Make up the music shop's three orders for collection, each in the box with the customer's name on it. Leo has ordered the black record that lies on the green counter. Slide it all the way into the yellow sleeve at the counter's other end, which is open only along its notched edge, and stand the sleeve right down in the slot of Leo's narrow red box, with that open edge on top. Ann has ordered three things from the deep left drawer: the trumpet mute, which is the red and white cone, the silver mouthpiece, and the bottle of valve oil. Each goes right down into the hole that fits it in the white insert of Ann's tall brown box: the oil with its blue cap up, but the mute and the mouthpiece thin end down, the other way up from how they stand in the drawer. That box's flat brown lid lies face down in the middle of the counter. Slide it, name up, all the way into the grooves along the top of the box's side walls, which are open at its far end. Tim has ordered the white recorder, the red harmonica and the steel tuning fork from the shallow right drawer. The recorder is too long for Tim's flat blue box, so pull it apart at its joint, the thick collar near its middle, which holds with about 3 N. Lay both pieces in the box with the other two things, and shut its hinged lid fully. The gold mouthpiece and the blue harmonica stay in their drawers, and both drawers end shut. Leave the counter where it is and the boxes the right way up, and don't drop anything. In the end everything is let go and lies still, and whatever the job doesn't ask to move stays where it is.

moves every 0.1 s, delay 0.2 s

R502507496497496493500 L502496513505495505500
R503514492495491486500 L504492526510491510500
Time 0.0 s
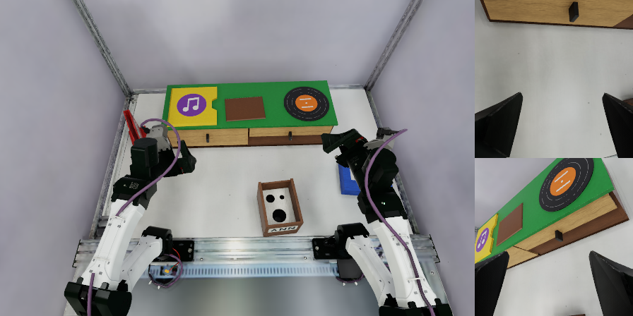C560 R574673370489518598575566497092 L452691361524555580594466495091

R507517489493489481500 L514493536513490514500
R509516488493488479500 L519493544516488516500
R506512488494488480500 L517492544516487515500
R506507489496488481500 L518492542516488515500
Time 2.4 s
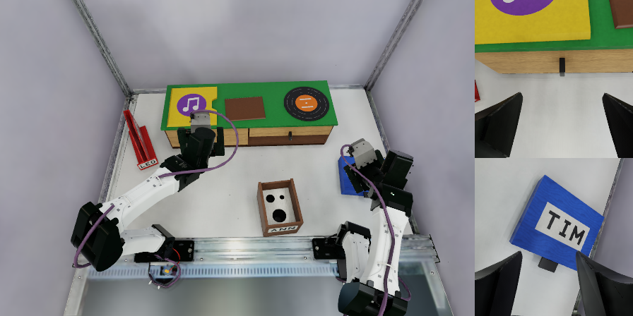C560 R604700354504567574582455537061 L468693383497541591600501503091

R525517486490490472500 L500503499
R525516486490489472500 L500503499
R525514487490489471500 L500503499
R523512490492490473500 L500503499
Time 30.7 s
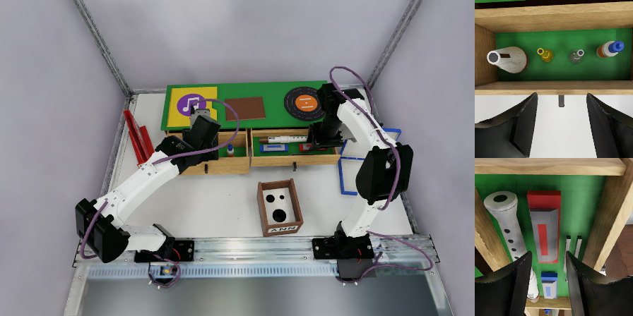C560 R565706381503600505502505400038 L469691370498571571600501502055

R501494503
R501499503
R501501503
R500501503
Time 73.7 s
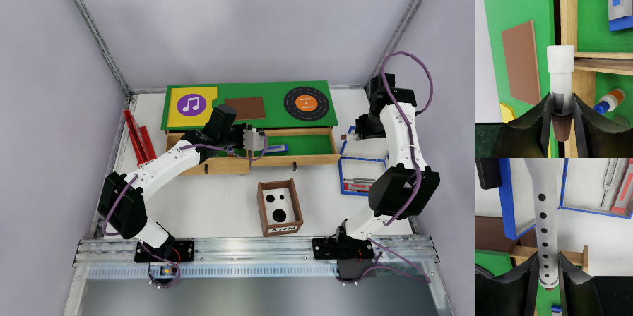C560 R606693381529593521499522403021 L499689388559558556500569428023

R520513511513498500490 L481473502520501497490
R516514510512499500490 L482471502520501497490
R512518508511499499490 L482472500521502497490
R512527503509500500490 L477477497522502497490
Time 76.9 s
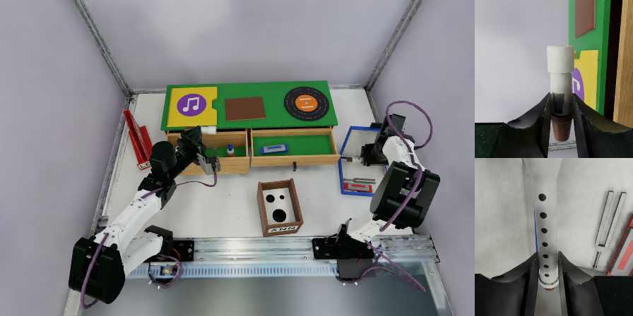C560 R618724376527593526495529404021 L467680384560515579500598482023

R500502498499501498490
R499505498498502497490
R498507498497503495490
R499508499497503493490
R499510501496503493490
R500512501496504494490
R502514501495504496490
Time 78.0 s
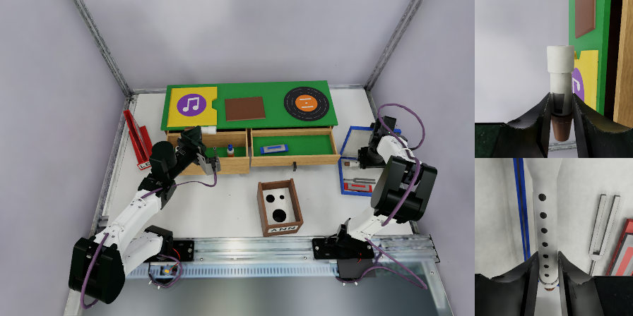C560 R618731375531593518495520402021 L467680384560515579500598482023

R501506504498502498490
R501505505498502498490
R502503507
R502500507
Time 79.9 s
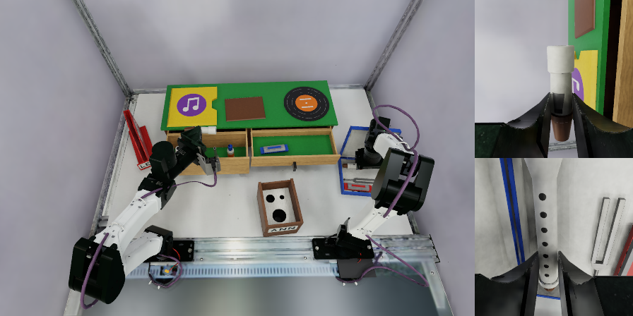C560 R618735375533594513493516402021 L467680384559515579500598482023

R499498499 L535481507514493506490
R499497499 L530477510514492505490
R498498498 L534469508516494504490
R498498497 L531464507515496501490
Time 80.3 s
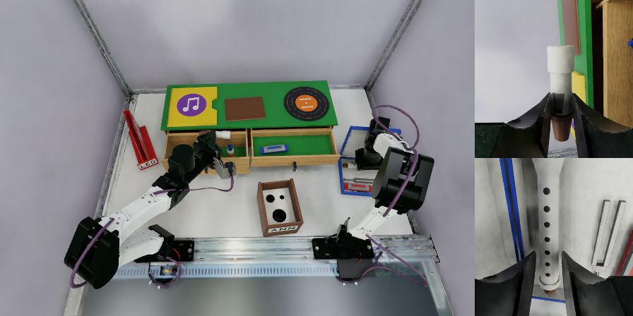C560 R619735376533593513493516402029 L480686384557520580491598482023

R497491493501499501500 L533463507515497501490
R495484489503500501500 L534464507515497501490
R494477486504500500500 L543466506515499502490
R493481483 L537469505513499501490
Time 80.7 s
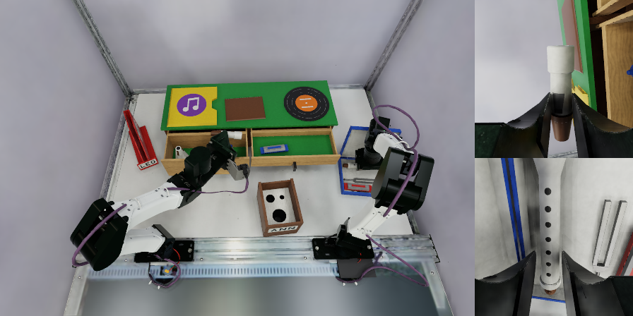C560 R619734376534593514493518402029 L491685384556519581485598488023

R489482480500500503500 L536470505513499501490
R486484477497501505500 L537469505513499501490
R483480475496501506500 L546469504513499501490
R484481479497501506500 L540471503512500501490
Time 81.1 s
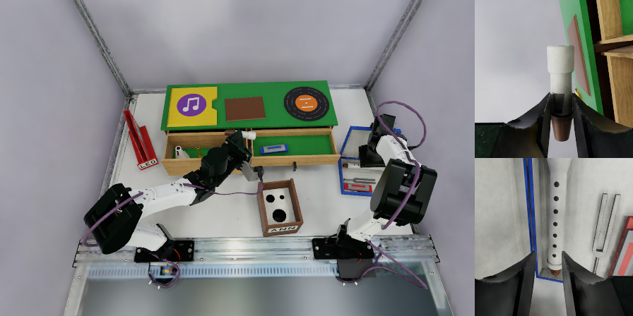C560 R618726375536591520493524403029 L502685384557518580479598493023

R481474487498501507514 L539473503512499501490
R479468496499501508514 L539473504512499501490
R476462500500500508510 L546473504513499501490
R477468499500500508500 L541475502512500501490
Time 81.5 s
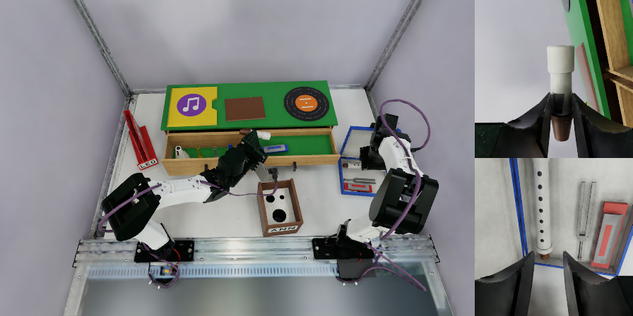C560 R615719371534593518492522403042 L515684384557517580474596498023

R474471495499501508500 L539478501511500501490
R471472494497501509500 L540478501511500500490
R467468496498501509500 L547477502512500500490
R472473496498501508500 L541479501511500499490
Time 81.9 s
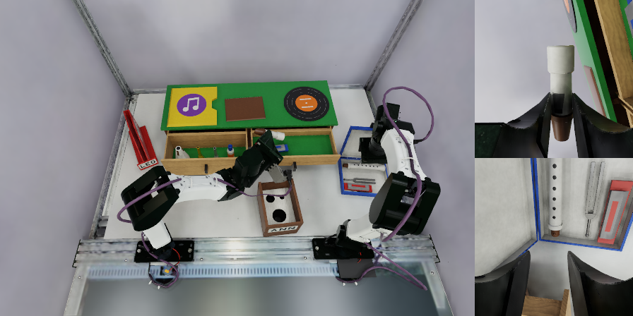C560 R610709373530593519491523403042 L527685384558517580468595503023

R470477495497501509500 L540484500510500500490
R468479494496501509500 L539487500510500500490
R464475496496501509500 L545489501510501500490
R468481497496501508500 L540489499509501499490
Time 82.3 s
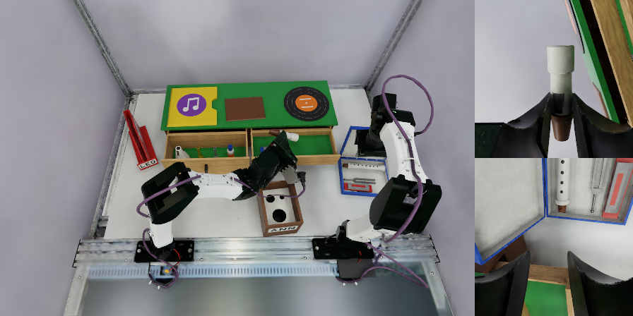C560 R603700374526594521491524403042 L539686384559515579465593509023

R466484496495501509500 L528487499508500499490
R463485496495501510500 L517481500507499497490
R459482498495501510500 L513477501507499496490
R455481501496500510500 L511476501506499495490
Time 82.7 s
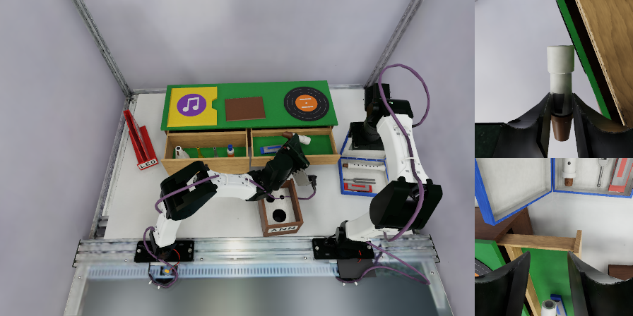C560 R594692376522595522492525403042 L548690384560516578461591512023

R455484502496500509500 L509479500506500496490
R457488501496500509500 L508481500505500496490
R467493498496500507500 L508481500505500496490
R472497497495500507500 L508481500505500496490
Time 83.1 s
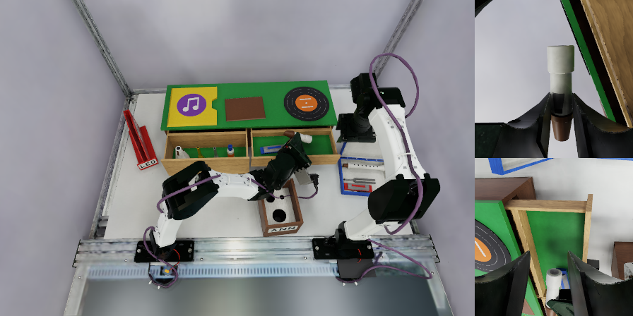C560 R581685380516596525494526404042 L549689385560514579462591513023

R475499496495500506500 L508481500505500496490
R475501497495500506500 L506483499505500496490
R476502496495500505500 L504488499503500497490
R480501495495500505500 L501494499
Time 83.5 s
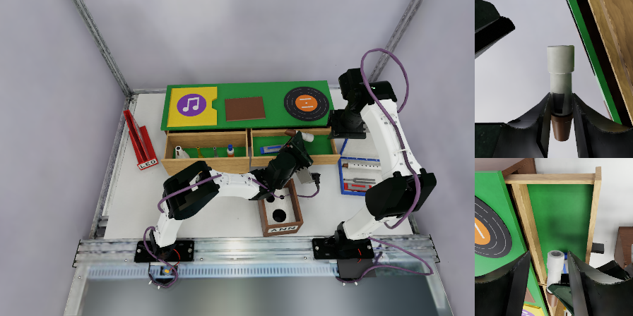C560 R574683381512596525494526404042 L550686385560510579464592516023

R483501496496500504500
R485501496496500504500
R485502495496500504500
R486502496496499504500
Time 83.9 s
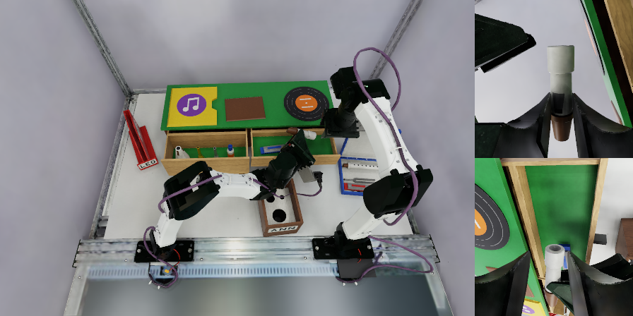C560 R570683381511596525495526403042 L551684384560508579465592517023

R486502496496499504500
R489502496496500504500
R491502495495500503500
R494503494495500503500
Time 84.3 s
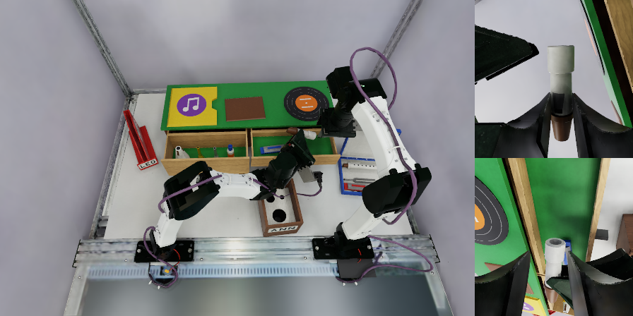C560 R567682381509596525495526403042 L551684385560508579465592517023

R494503494495500503500
R495503493496500503500
R495503493496500503500
R495503494496500502500
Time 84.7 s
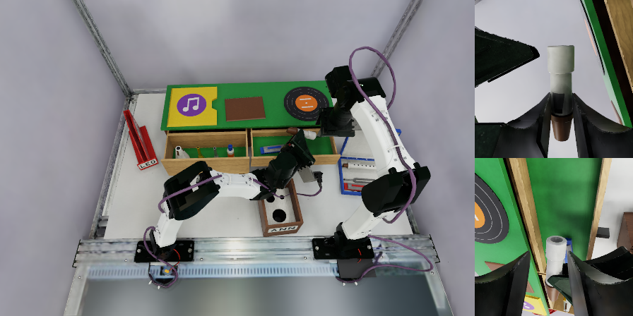C560 R567682381509597525495525403042 L551684385560508579465592517023

R496503496497500502500
R498502498
hold
hold
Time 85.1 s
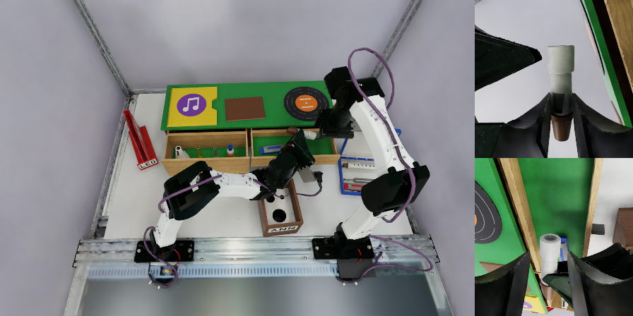C560 R565683380507598521494521402042 L551684385560508579465592517023

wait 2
R498504502501502499500
R496509502501503499500
R494512503501504499500
R496512503500503499500
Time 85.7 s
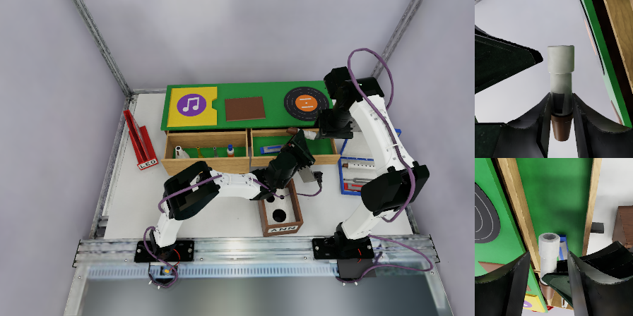C560 R565683380506598521493521403042 L551684385560508579465592517023

R498511504
R500511505
R499514505
R498516505
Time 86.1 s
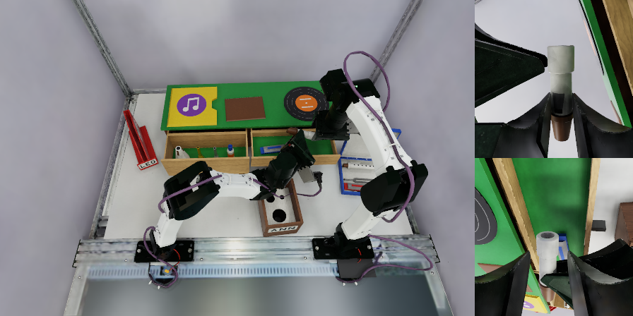C560 R563685380506598520491521403042 L551684384560509579465592517023

R498515505
R499512505
R500510504
R501507504
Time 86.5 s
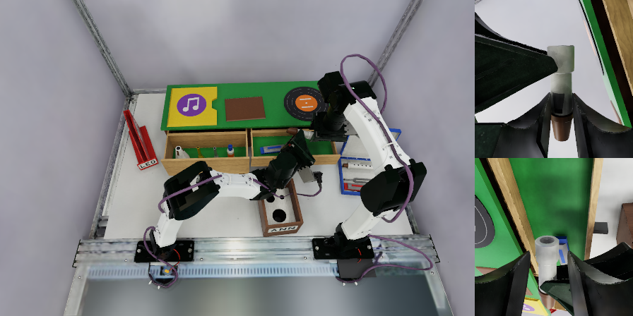C560 R562688380506598520491520402042 L551684384560509579465592517023

R501507503
R501507502
R501507502
R502506501
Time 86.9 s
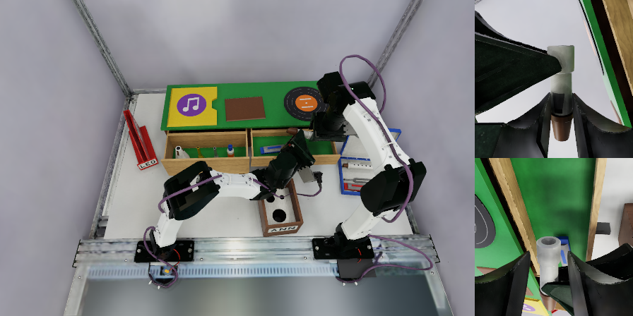C560 R562688381506598520491521403042 L551684384560509579465592517023

R502504501
R502502501
hold
hold
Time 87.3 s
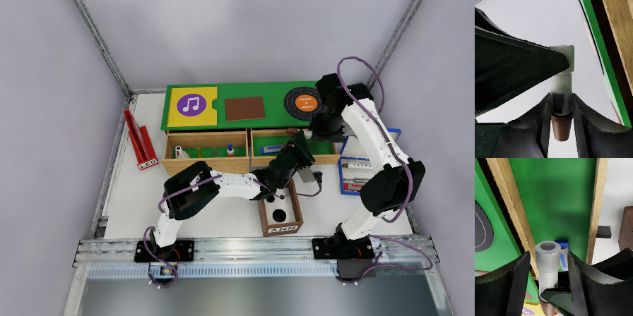C560 R562690381507598520491521403042 L551684384560509579465592517023

hold
hold
R500500499500500500460
R500499499500500500460
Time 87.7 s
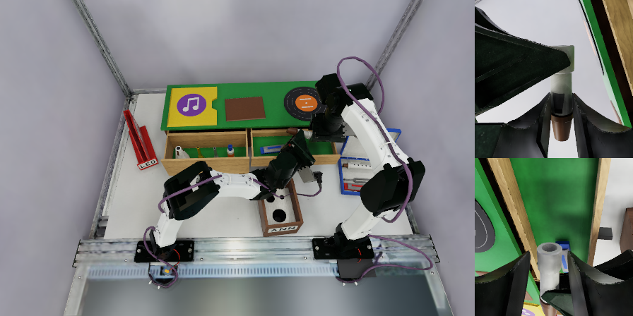C560 R562690381508598521491521403042 L551684384560509579465592517023

R500499499500500500472
R500499500500500500474
R500499500500500500474
R500499500500500500474
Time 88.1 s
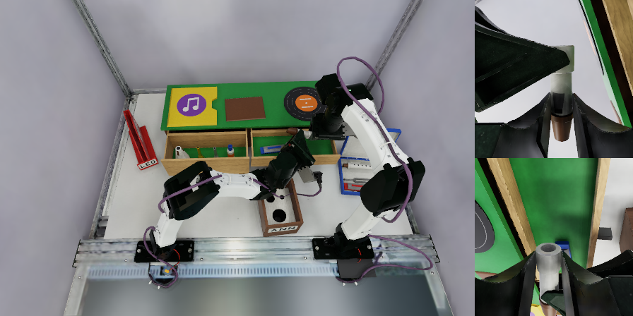C560 R562690381508598521491521403028 L551684385560509579465592517023

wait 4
L500500500500500500520
L500500500500500500520
L500500500500500500518
hold
hold
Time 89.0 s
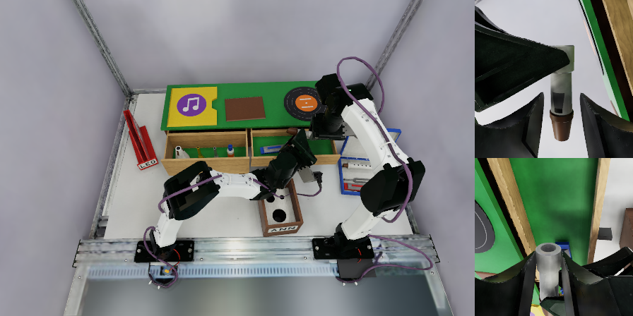C560 R562690381508598521491521403028 L551684385560509579465592517042

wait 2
R499499499500498500490 L497500502500498499500
R499499498500496500490 L495499503500496499500
R505499494498496500490 L485505493497495500500
R511498490496496500490 L476510482494495501500
R516498486495495500490 L468515472491495502500
R515497487496496500490 L471509472492496501500
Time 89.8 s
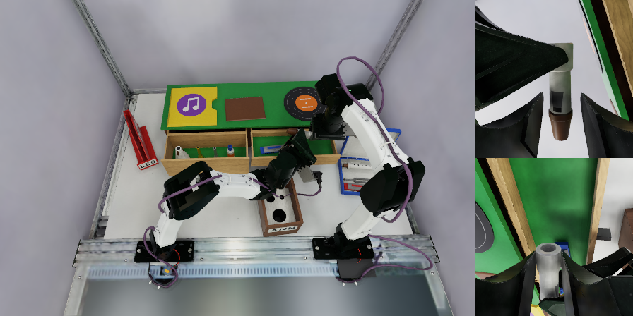C560 R563690380508598519493520402028 L549686384559510580463592515042

R524485493500498501490 L472505484489492500500
R529474494503498501490 L475503494487489499500
R531464494505497502490 L475501498485488498500
R536463491507497501490 L476498497485488496500
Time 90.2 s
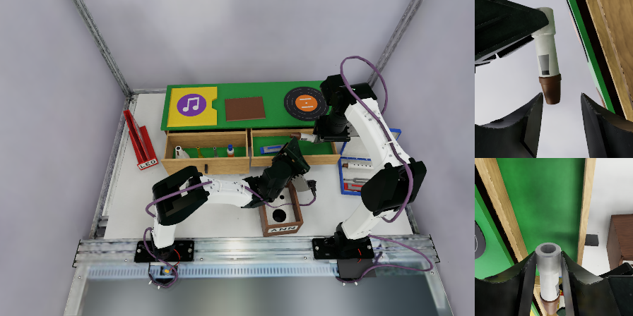C560 R568690378509598515495515401028 L542688377556517581463593506043

R538469486506497500490 L478493497486488495500
R542476483505497498490 L480490498486488494500
R531482486504497498490 L485490498489490495500
R533487490504497496490 L484491498489490495490
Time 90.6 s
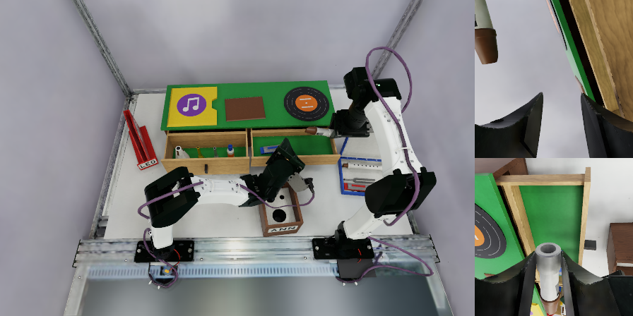C560 R581681377511597520493521403028 L536690377548527584465593490043

R535491492505497494490 L482493498488489495490
R545492493505499491490 L480493498487488494492
R536494495505499492490 L483491498491490495500
R536502496505499490490 L481490499491489495500
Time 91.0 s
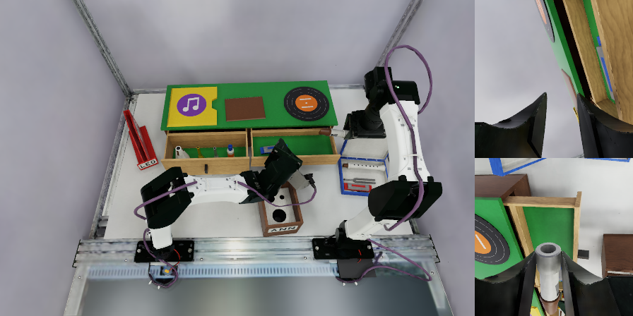C560 R591679374514596522493524403028 L533690377542535584469592476034

R537510497504499489490 L479492500490488495500
R546515497505501488490 L478492501488487494500
R540509501505501489490 L481490500491489495500
R538512502506501488490 L480491500490489495500
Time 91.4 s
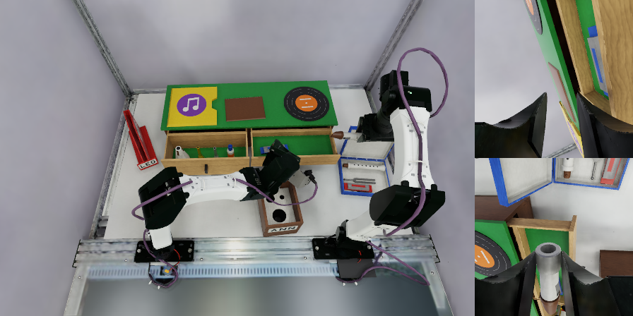C560 R601681372522595523494525403028 L530691376537542583475590465034

R536516503507501487490 L478492501490489495500
R541524500506502486490 L476493501488487495500
R537517501506503488490 L480492501491489496500
R535518506507502487490 L481492500490490495500
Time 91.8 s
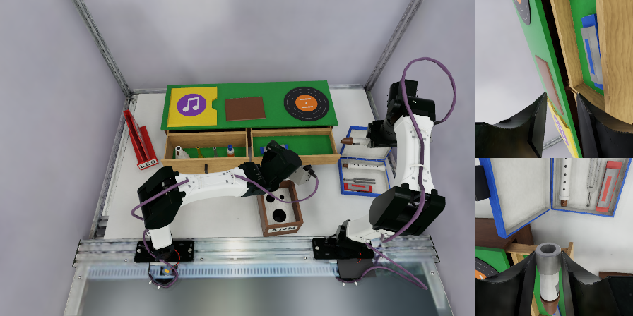C560 R610688370530592523493526404028 L526692376531549581482587455034

R533522508507502486490 L481495499489490495500
R535531505507503485490 L479496499487489495500
R530521505506503487490 L483495499489491496500
R527521505506503487490 L484497498489492496500
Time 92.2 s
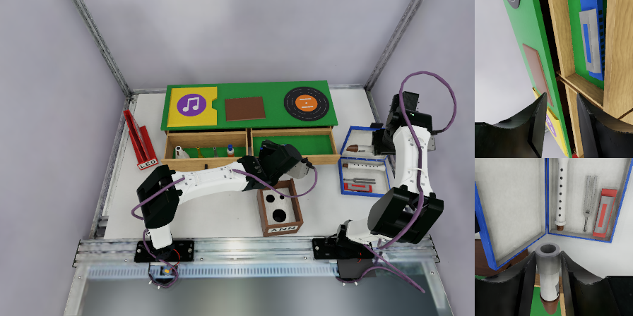C560 R617697369539589523493527404028 L521691376525555579490583445034

R524523506506502487490 L484501497488492497500
R522534501504503487490 L483503498486491496500
R519529500503502489490 L485501498488492497500
R517528502503502490490 L485504498487491497500
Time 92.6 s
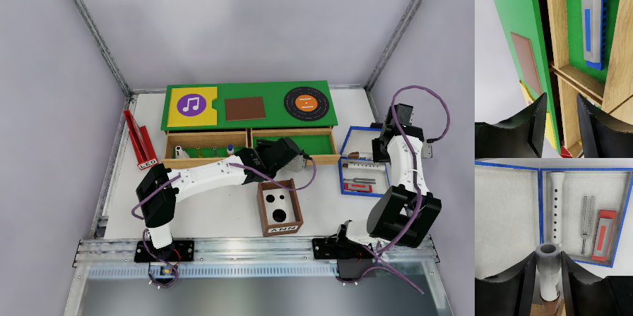C560 R622708368546586521493528404028 L518691376522561576498578437034

R515528503502501490490 L485508497486491498500
R513536500500501490490 L485510497485491498500
R511532499499501492490 L486510498487492499500
R510523502500500493490 L483513497484490499500
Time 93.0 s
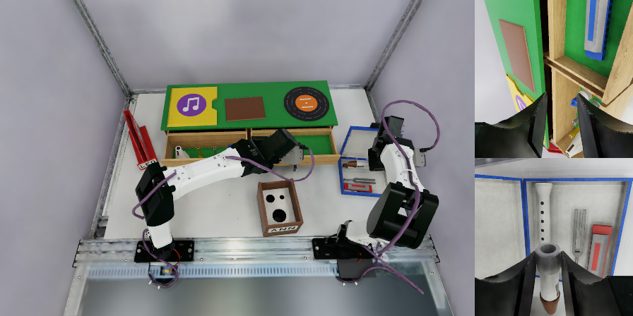C560 R624718366551584519492527404028 L514690377519568571508571430034

R508512505502500494490 L481513497481488498500
R508505506503499494490 L478514499478486496500
R506504504502499495490 L475515498476484496500
R505504502501499496490 L473516496474484496500
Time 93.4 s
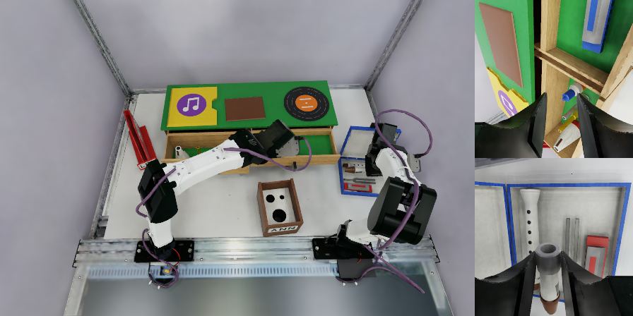C560 R625723366554582518492526404028 L510692378516576563519561423034

R504503501501499497490 L475517494473485496500
R504503501 L475517492473485496500
R504504500 L475517491473485497500
R503503500 L475516491472485497500
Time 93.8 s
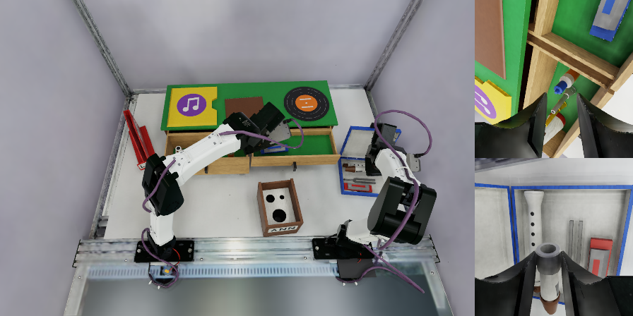C560 R626724366555581519493527404028 L503694380512586549536542417034

R503501501 L475515491472485497500
R503499501 L476513494474485497500
R502499501 L479511495476487497500
L484509494480490498500
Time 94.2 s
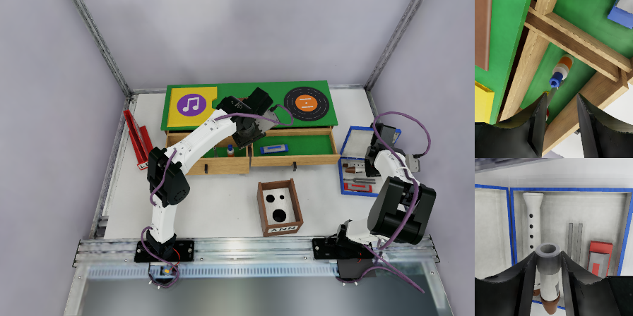C560 R626724366556580520494528404028 L496697383511594533551523417034

L488507493483492498500
L490506492486494499500
L491505493488495499500
L493504495489496499500
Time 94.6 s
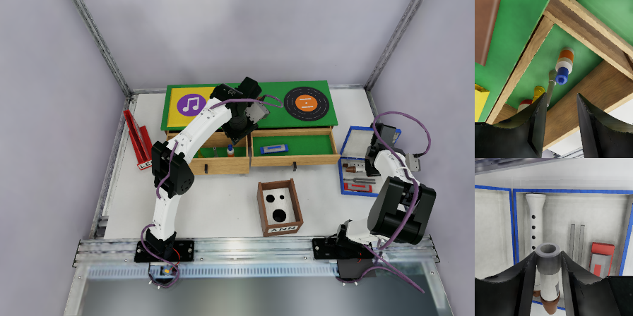C560 R626724367557580520495528404028 L492699385512597522561510421034

L492505496490496499500
L492505497490495499500
L493505495490496500500
L495503493492497500500
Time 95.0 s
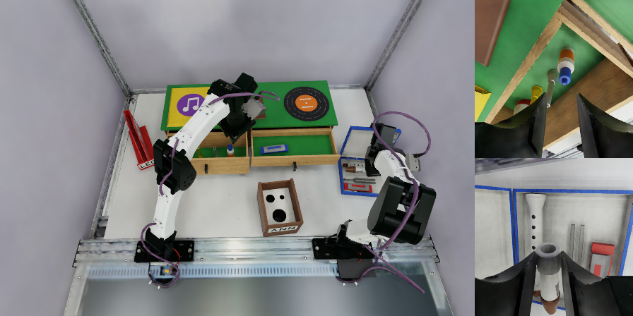C560 R626724367557580520495528404028 L491699387513597518564505423034

L497503491493499501500
L497503488493500501500
L497503489494500501500
L497503490494500501500
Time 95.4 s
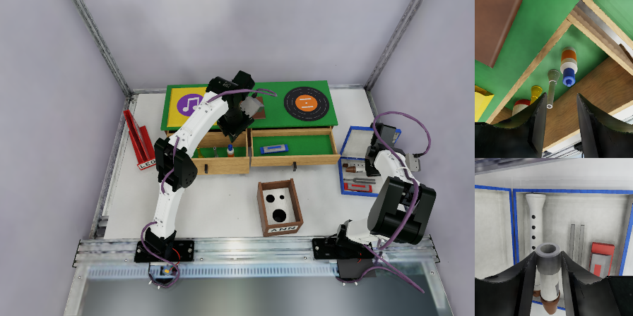C560 R626724367557580520495528404028 L490699387514598516566503425034

L497502490494500501500
L497502491495500501500
L498502494497500501500
L499501497
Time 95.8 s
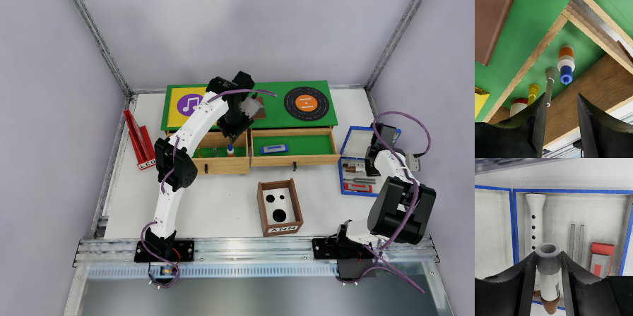C560 R626724367557580520495528404028 L490700386514598513565501424034

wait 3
R500504501498500501490 L500508500
R500509502496500501490 L500516499
R500513503495500502490 L500522498
R501511504495500502490 L501517500
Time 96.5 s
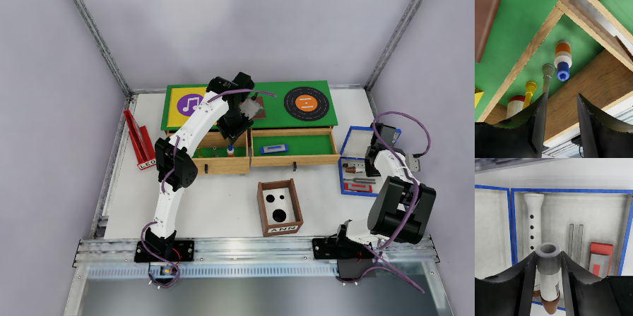C560 R626726366556581518494525403028 L490702384512599509565499424034

R502506506 L504505505505499496500
R503500508 L504495506507499495500
R503498508501500500490 L504492506507500495500
R503498509500500500490 L502494503506500496500
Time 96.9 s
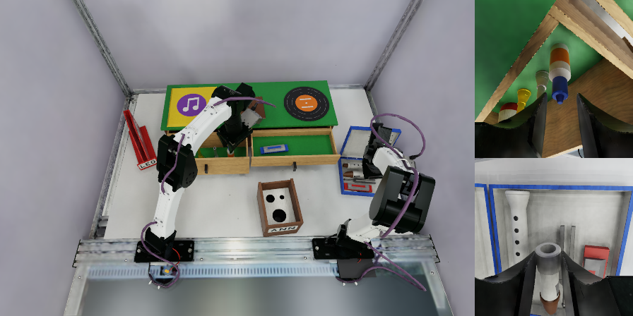C560 R626731365554584512494518402028 L489711383509599506566498425034

R503501508 L501496503505500497500
R502503507499500500490 L501498502505500497500
R502504505 L501499503505500497500
R502503505499500500490 L501497502505500497500
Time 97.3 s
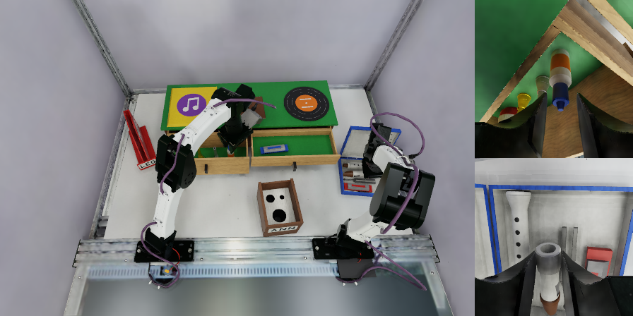C560 R626732366553584511494517402028 L490712384510599507566498425034

R501502505 L501492503505500497500
R501501504 L501489503505500497500
R500501504 L501488503505500497500
R500500504 L501488502505500497500
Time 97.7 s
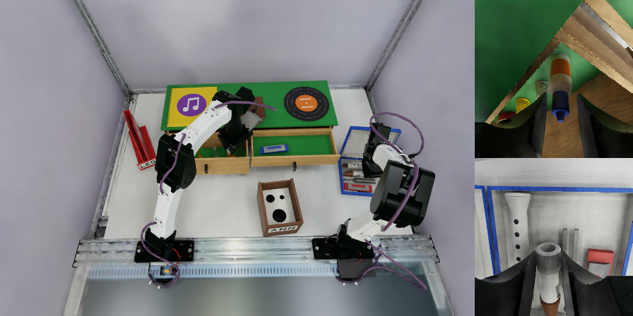C560 R627733366553584510493515401028 L490715383510599507566498425034

R500500504 L501488502505500497500
R500500504 L500489502504500497500
R500500504 L500492501503500498500
R500499503 L500498501
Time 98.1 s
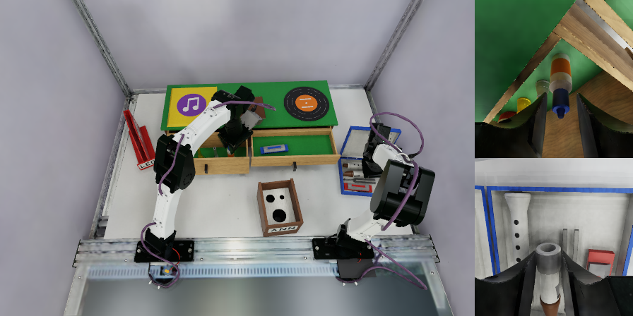C560 R627733366553584509493515401028 L490712384512599510566499425034

R500499503 L500504500
R500499503 L499505500
R500499503 L499504500
R500499502 L500504500
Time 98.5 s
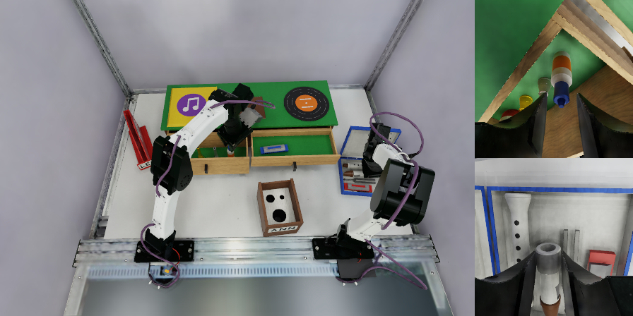C560 R627733366553584509493515401028 L490711384514598512566500425034

R500499502 L500504500
R500499502 L500504500
R500499502 L500504500
L500503500
L500503500
L500503500
